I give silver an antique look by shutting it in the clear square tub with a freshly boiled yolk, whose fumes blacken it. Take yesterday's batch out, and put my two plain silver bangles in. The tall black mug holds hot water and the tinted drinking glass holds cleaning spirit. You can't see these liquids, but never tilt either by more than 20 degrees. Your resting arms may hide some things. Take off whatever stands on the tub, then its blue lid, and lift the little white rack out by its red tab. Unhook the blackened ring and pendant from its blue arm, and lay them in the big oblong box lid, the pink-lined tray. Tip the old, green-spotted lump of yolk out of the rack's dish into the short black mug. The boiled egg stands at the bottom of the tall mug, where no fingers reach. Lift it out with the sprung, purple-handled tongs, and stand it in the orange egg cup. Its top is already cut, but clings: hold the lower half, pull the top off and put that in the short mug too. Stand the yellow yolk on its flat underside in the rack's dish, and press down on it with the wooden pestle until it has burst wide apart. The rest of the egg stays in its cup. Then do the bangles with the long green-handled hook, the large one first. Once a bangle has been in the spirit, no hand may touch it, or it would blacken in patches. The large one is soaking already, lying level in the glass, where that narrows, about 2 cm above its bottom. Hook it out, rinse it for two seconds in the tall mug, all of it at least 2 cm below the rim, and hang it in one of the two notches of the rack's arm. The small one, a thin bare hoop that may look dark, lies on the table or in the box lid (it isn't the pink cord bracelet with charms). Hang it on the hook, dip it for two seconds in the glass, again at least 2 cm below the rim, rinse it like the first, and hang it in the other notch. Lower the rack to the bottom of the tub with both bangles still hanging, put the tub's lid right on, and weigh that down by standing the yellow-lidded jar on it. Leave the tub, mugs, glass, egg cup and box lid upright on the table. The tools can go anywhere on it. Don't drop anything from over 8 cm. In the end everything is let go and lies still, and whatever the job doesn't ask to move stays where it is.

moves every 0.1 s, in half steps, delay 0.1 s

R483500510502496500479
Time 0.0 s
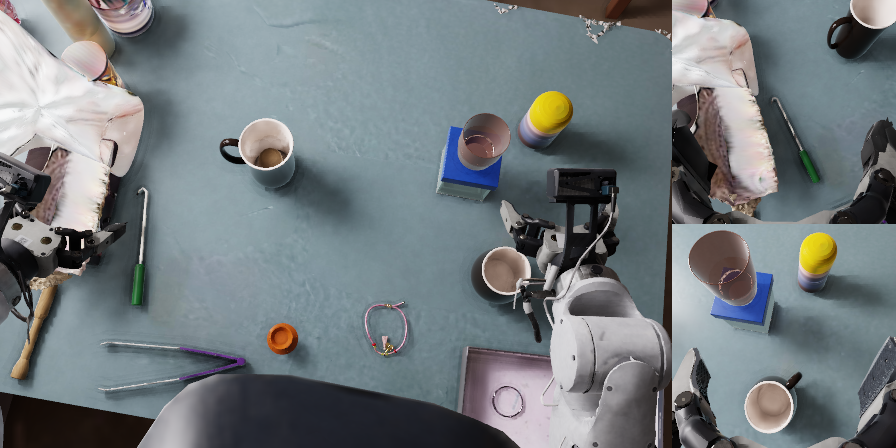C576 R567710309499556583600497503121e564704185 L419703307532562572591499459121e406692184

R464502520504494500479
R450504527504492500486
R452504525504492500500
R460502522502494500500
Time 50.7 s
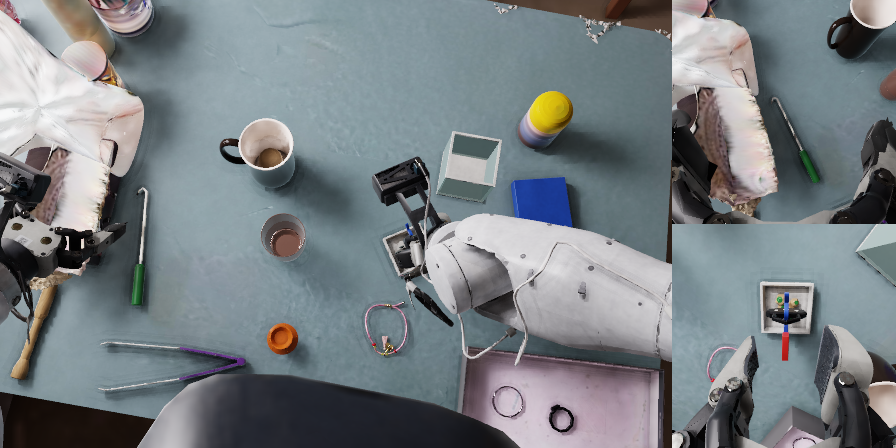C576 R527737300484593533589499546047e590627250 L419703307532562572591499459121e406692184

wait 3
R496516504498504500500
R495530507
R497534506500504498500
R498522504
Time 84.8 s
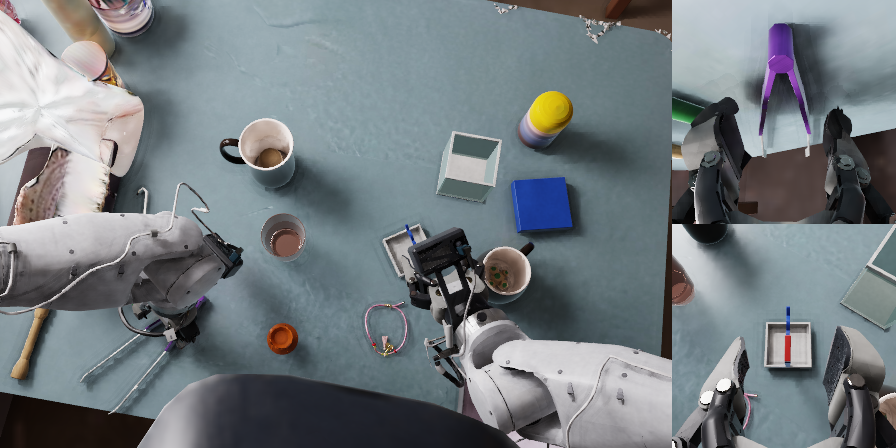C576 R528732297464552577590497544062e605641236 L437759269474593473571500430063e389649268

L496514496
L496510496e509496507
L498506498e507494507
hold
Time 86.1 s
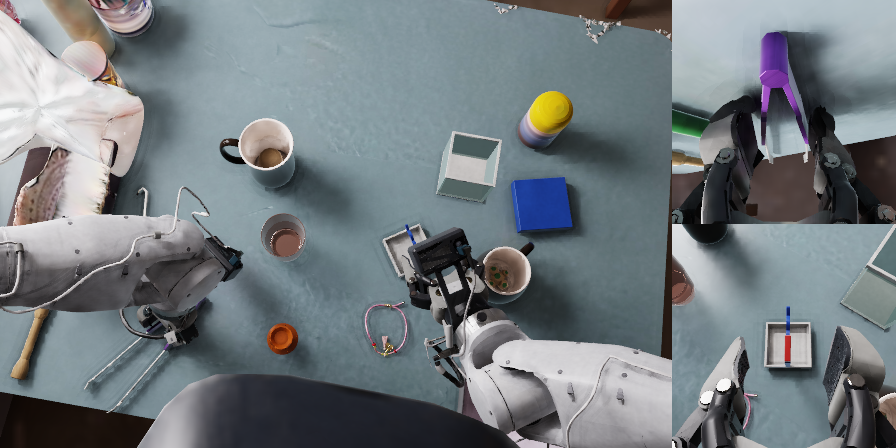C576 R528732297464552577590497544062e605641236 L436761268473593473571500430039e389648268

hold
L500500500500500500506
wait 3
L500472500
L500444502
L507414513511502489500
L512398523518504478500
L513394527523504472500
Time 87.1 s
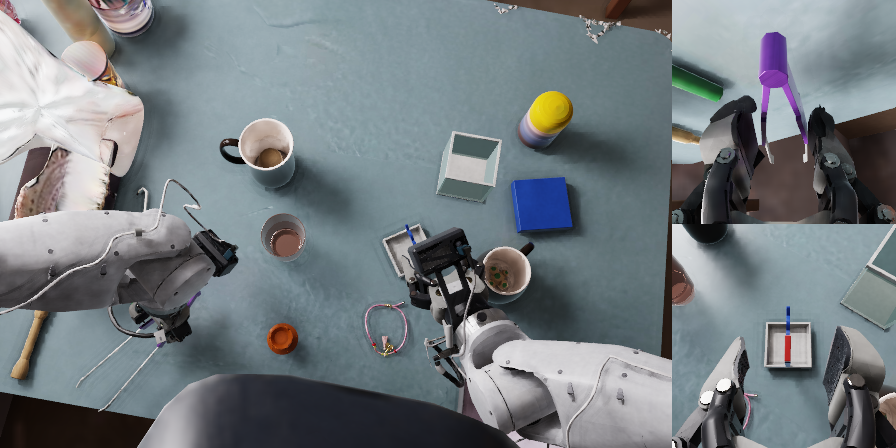C576 R528732297464552577590497544062e605641236 L437749270477595477570499429039e383642265

L513396531525506469500
L513396527525506469500
L515396529525506469500
L515398531525504469500
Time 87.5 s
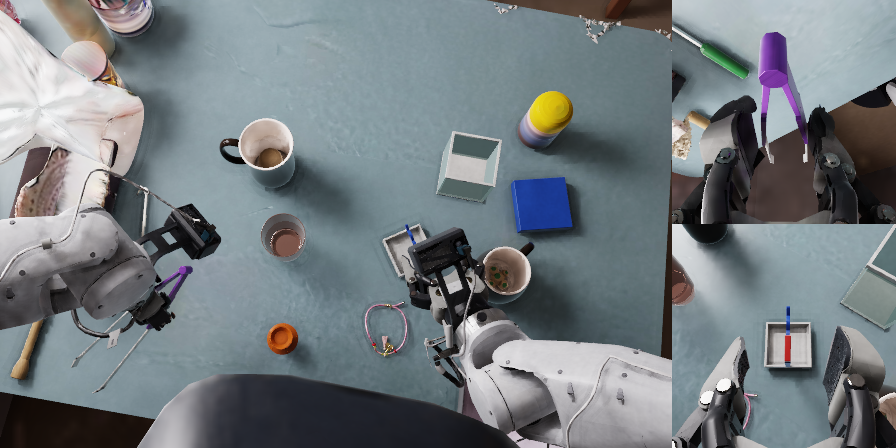C576 R528732297464552577590497544062e605641236 L439725276500600495567497425039e368631249

L515400533525504469500
L516404537525504469500
L518410538525504469500
L521418544525504469500
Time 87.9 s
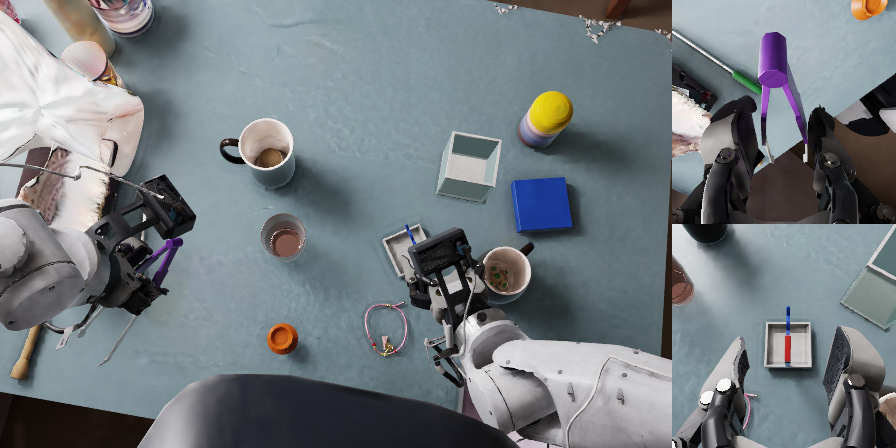C576 R528732297464552577590497544062e605641236 L443705283521597512563496423039e360628232

L521424548525504469500
L524436556525504471500
L526446562525504471500
L527468566521504474500
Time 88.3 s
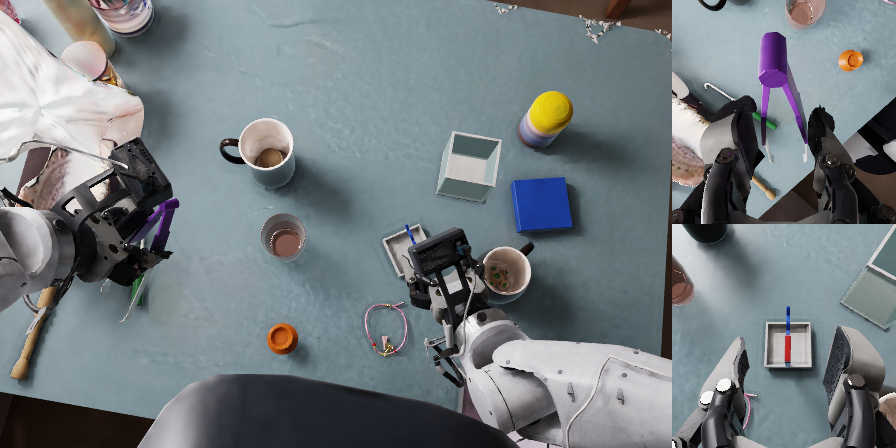C576 R528732297464552577590497544062e605641236 L449691293542587527559496419039e358627224

L527484570520504476500
L524496554512504483500
L523500552512502483500
L530502559514502480500
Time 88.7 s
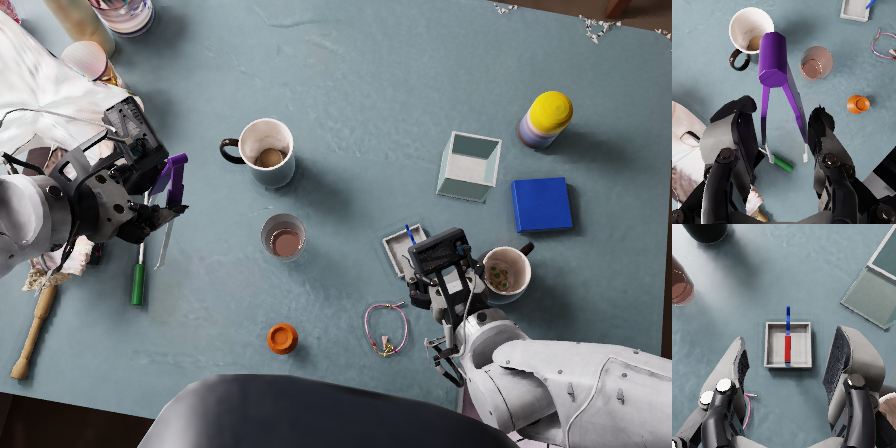C576 R528732297464552577590497544062e605641236 L454687306556575536557498418039e359627228

L530506555512504481500
L532506555512504483500
L532506559514504480500
L532506555514504482500e514522541
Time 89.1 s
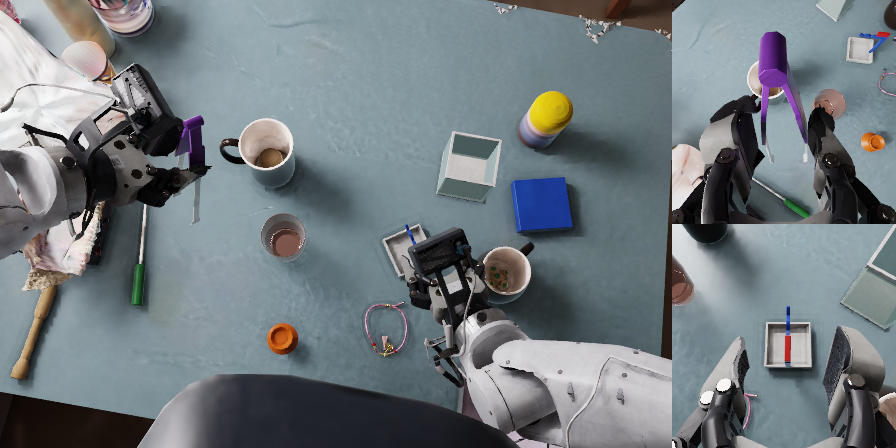C576 R528732297464552577590497544062e605641236 L461686318567561542554499416039e361629236

L531508551512502483500e516528539
L535506545510502483500
L528508537509502487500
L523504532509502489500
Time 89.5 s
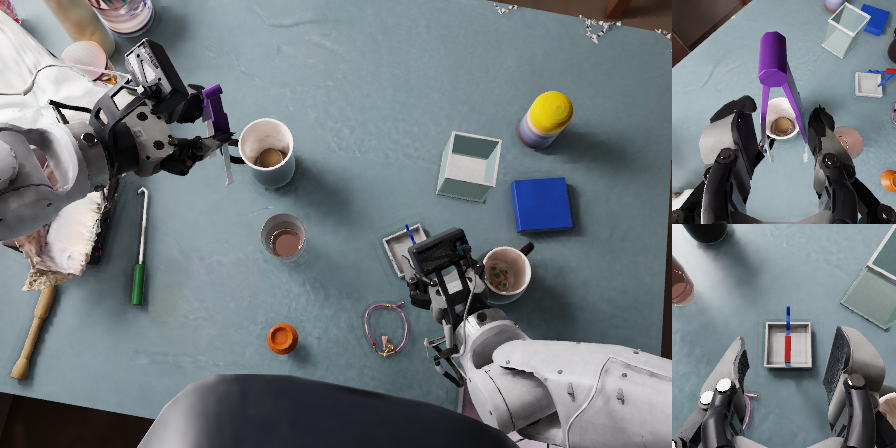C576 R528732297464552577590497544062e605641236 L467686327574549546553501415039e364632243

L514504519505502491500
L513506511503502494500
L515506511503502494500
L517506508503502494500
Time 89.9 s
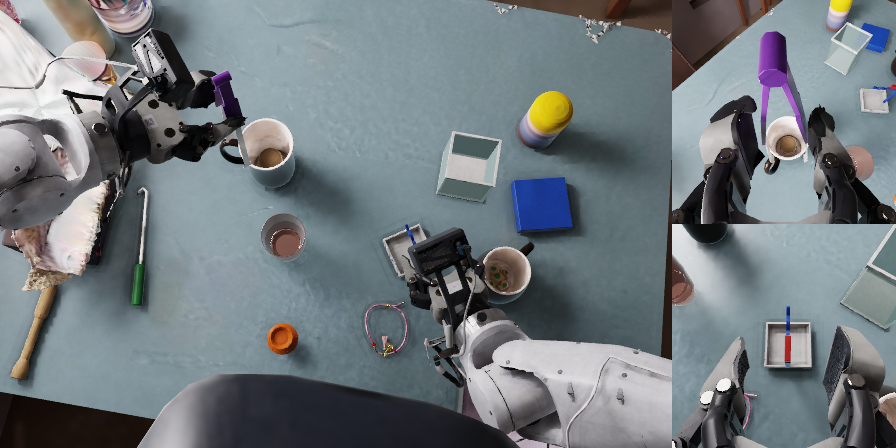C576 R528732297464552577590497544062e605641236 L470685331577543547551502414039e366634247

L513506507504500496500
L511506505504500496500
L511506505504500496500
L511506505502500496500
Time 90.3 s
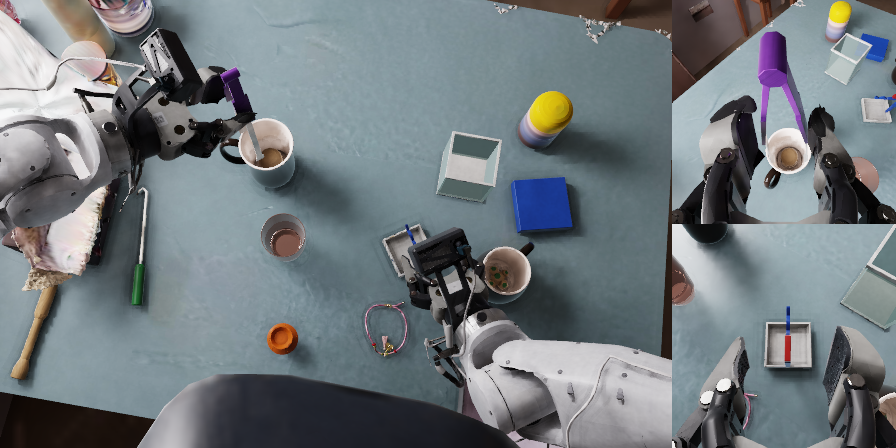C576 R528732297464552577590497544062e605641236 L472686332579539548551503414039e368635249

L511506505502500496500
L508504503
L502504500
L500502500
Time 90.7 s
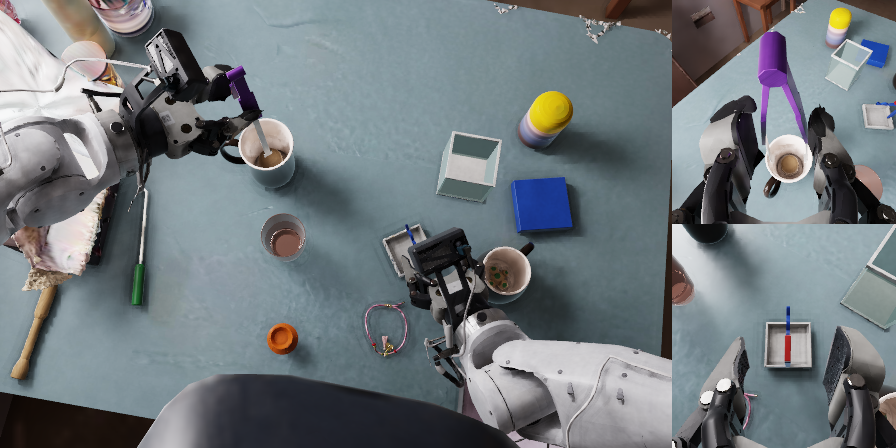C576 R528732297464552577590497544062e605641236 L474686333579537549551503414039e369637251

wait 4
L506528503
L513554507
L510574503
L502574502
